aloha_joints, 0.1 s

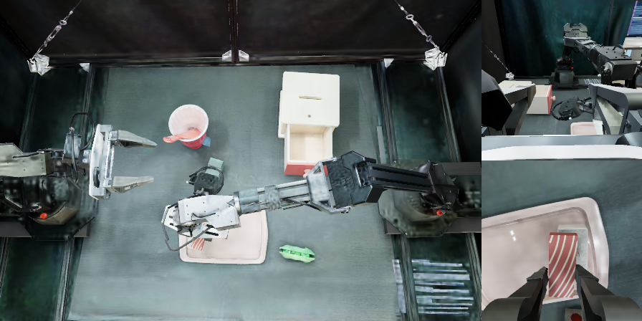R joints 8 47 -41 0 85 113, -87 84 62, 1 -2 -100, 25 97 -2, 26. L joints 15 -48 73 30 -33 -27, 22 169 279, -1 -100 6, -100 1 0, 64. Camera -234 -24 1031, 32 1 -95, -1 -100 -1
[0.265, -0.837, 1.281, 0.531, -0.573, -0.470, 1.00, 0.137, 0.816, -0.723, 0.005, 1.476, 1.978, 0.41]

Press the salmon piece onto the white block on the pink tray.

[0.265, -0.837, 1.281, 0.531, -0.573, -0.470, 1.00, 0.131, 0.843, -0.794, 0.003, 1.493, 1.981, 0.00]
